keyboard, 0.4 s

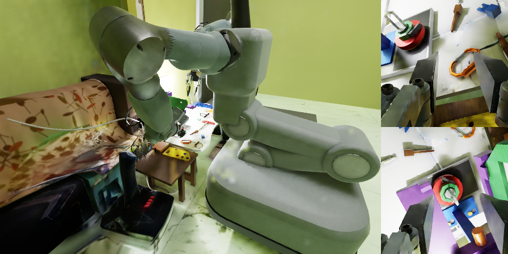R 0 317 1012, -19 97 -17, -75 -25 -61, 41. L -43 441 816, 24 49 84, 77 43 -47, 31. Camera 567, 0 46 89, 100 1 0

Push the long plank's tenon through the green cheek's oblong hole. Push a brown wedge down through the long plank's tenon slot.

R> d30 f16 w29 k13 e10 l1 L> d26 f43 s10 k8 q7 l12 x1
